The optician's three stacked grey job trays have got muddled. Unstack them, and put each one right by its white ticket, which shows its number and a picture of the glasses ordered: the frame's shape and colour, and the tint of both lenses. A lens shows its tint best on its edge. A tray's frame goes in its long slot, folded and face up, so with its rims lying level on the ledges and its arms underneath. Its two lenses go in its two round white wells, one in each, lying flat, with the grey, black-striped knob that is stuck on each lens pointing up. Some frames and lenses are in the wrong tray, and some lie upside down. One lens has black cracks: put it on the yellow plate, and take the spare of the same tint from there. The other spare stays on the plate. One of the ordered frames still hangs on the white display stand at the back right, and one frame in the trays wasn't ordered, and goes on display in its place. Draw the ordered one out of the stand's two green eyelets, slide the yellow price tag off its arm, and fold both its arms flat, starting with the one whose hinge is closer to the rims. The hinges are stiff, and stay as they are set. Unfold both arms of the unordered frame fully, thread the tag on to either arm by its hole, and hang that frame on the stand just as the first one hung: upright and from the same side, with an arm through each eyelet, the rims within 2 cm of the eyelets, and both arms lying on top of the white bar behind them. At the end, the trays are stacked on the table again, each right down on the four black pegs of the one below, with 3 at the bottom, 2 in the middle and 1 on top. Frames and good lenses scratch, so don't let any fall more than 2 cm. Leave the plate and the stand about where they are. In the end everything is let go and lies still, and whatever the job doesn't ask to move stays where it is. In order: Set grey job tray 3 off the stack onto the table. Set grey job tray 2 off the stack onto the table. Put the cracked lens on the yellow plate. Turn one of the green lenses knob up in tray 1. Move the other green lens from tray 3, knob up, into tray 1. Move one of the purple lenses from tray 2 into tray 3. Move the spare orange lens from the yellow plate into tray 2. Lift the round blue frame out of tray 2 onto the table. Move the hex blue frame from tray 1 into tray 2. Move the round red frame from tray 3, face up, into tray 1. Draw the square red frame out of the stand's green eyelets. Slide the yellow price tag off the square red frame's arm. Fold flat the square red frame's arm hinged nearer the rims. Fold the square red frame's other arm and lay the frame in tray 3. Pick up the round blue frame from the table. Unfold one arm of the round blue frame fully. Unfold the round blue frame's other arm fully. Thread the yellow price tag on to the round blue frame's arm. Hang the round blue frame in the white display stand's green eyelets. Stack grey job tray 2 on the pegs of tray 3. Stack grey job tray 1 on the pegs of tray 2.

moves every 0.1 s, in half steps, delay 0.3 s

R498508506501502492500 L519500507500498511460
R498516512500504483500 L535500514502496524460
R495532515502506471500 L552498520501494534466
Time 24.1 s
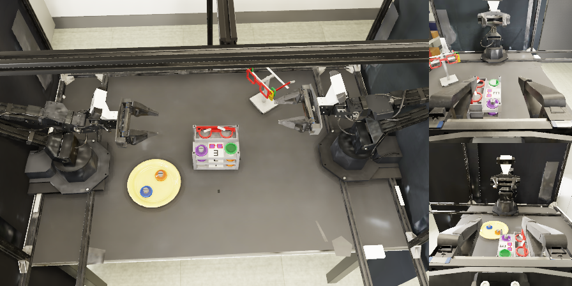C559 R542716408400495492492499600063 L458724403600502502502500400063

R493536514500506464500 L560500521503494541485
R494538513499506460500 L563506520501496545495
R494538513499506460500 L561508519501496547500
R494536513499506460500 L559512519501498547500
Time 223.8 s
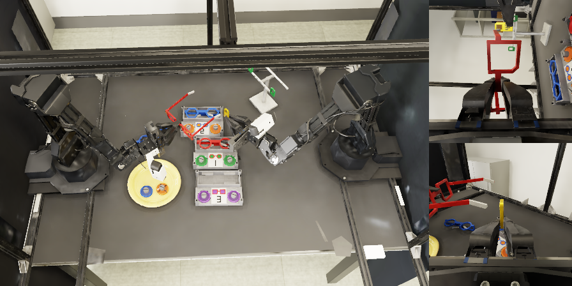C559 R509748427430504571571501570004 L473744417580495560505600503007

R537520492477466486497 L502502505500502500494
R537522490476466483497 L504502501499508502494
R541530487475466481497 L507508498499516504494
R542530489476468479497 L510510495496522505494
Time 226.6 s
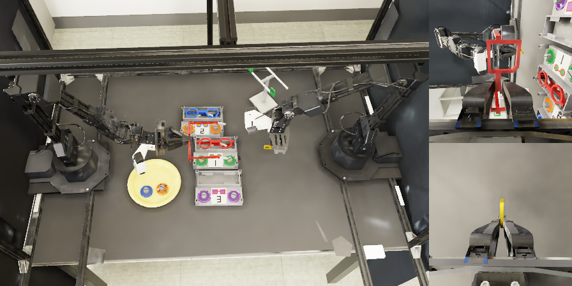C559 R549780416494600499500501600004 L481751405599509495491600499007

R514530496
R512526496
R512526496
R510524495
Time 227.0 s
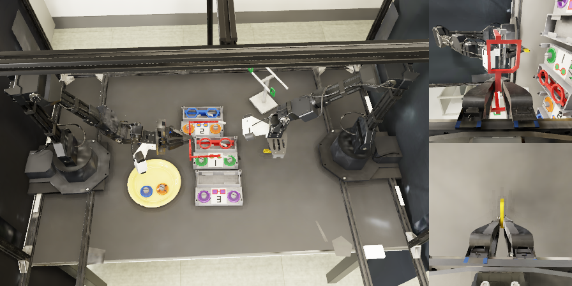C559 R549786416497600500499500600004 L482751406600509496491600499007

R510524495
R510522495
R512520496
R512518496
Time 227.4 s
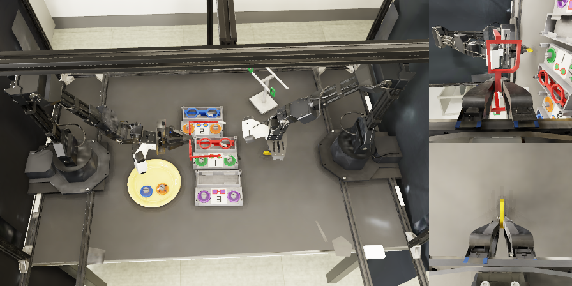C559 R549789416497600500499500600004 L482751406600509496491600499007

R512516496
R510510495
R512510496
R512510496
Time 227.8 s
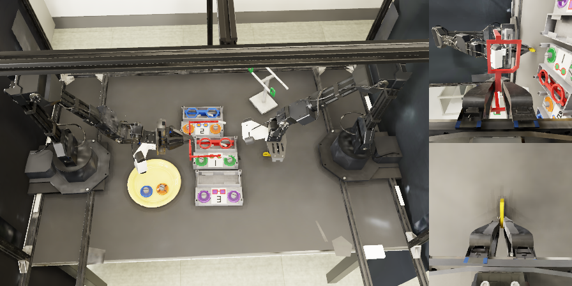C559 R549791416497600500499500600004 L482751406600509496491600499007

R511510498
R512510496
R510508495
R510508497
R511508498
R511508498
R510508497
R512508496
R510508497
R510508495499500496515
R511508498499500496515
R510508497499500496511
R503504497
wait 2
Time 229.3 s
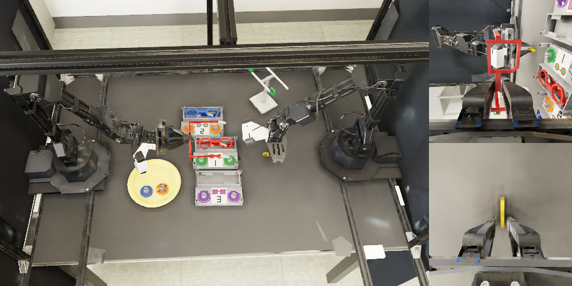C559 R550792415498600500499500600017 L482751406600509496491600499007

hold
R492480499501500504500
R483462500500500506500
R483432500500500506500
R482412502500500506500
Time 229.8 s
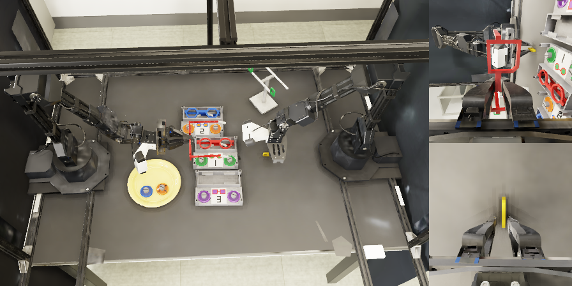C559 R551792415499600500499500600017 L482751406600509496491600499007

R476394509500502511500
R468386514500504513500
R445396525498504518500
R426410529497502522500
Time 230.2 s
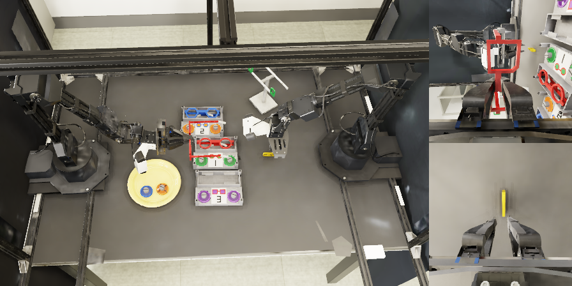C559 R550782415498600500499500600017 L482751406600509496491600499007

R408420534498500525500
R401422535500498525500
R403434534501498522500
R410444532500498519500
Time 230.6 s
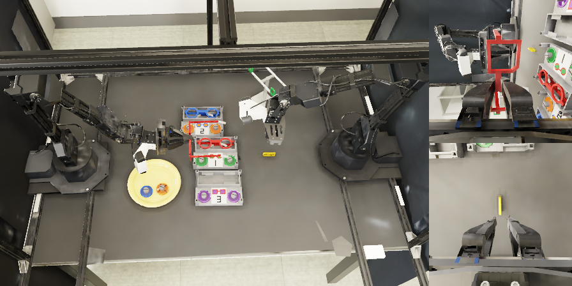C559 R542766418489599498500502600017 L482751406600509496491600499007

R421450527500496517500
R422454530501496515500
R420456529501496515500
R417456530501496515500
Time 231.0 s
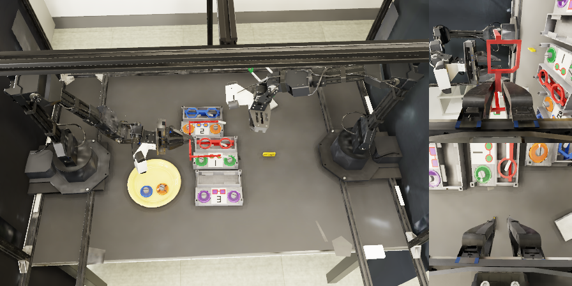C559 R527757422479598498498502600017 L482751406600509496491600499007

R415458532501496515500
R420464529501496515500
R429468528502498513500
R440470521500498511500
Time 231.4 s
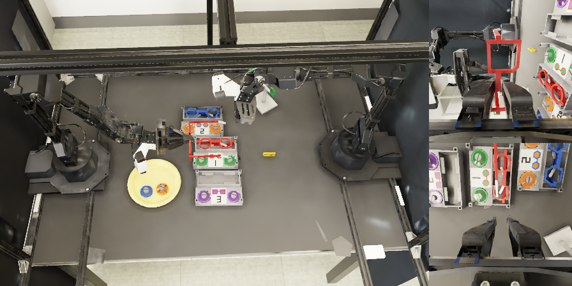C559 R514752426473596497495502600017 L482751406600509496491600499007

R462474518501498509500
R468478512502498507500
R467480510502500507500
R466478507502500507500
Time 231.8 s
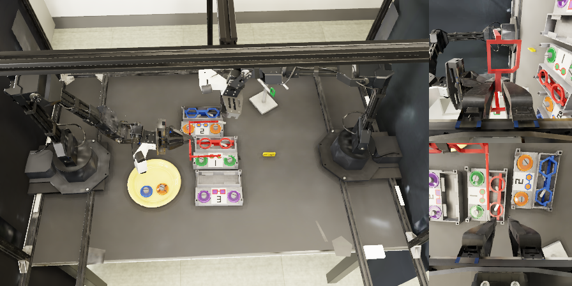C559 R504750429469595497493501600017 L482751406600509496491600499007

R470478508502500507500
R473478505502498507500
R473478503502498507500
R474478502502498507500
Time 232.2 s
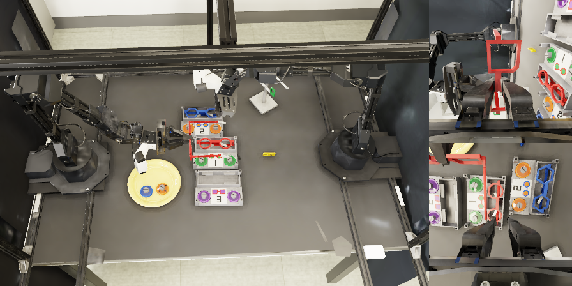C559 R500749430468595497493501600017 L482751406600509496491600499007

R473476503502498507500
R480476502502498507500
R487476502502498507500
R489480500500498506500
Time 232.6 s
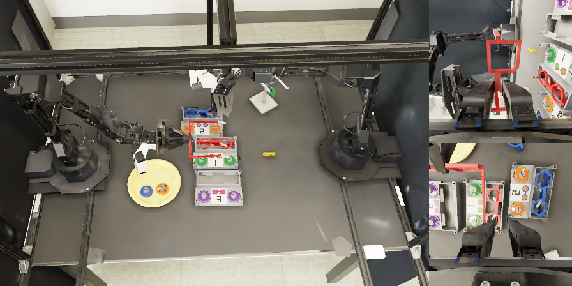C559 R497749431468595497493501600017 L482751406600509496491600499007

R489478500502498507500
R489478500502498507500
R489478500502498507500
R491480501502498507500
R496488501
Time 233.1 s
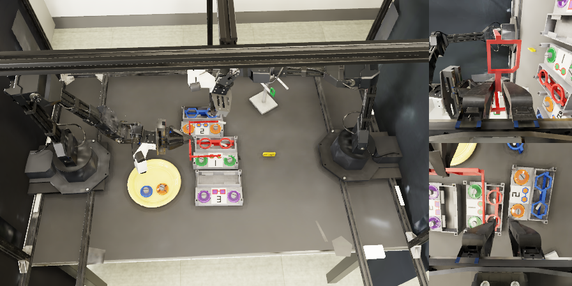C559 R496749431468595496493501600017 L482751406600509496491600499007

R498490499
R500490500
R502492501
R500494500
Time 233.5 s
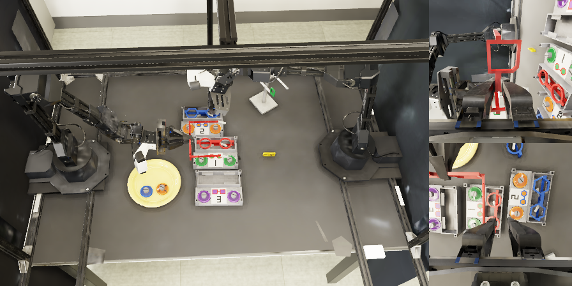C559 R495748431466594497492501600017 L482751406600509496491600499007

hold
hold
hold
hold
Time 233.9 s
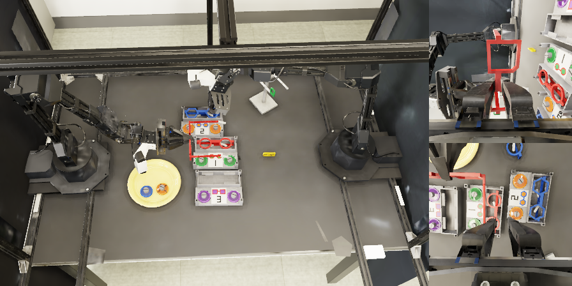C559 R495747431465594497492500600017 L482751406600509496491600499007

hold
R505522491499502496482
R511542487499504496482
R513548475499504496494
R516542467499506497500
R513526451
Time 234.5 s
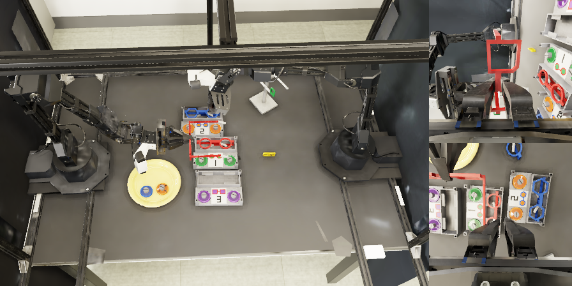C559 R495747430465594497492500600003 L482751406600509496491600499007

R510516440
R496512433
R483512428
R484510454
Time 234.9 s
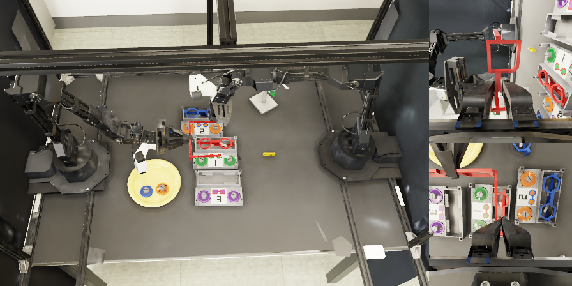C559 R496752424465594498494500600000 L482751406600509496491600499007

R479516463
R473516469
R471514469
R471514473
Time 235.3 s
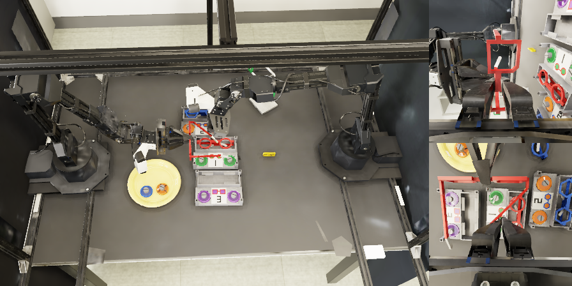C559 R493751413464593497494500600000 L482751406600509496491600499007

R475514481
R479514486
R482514490
R487514494
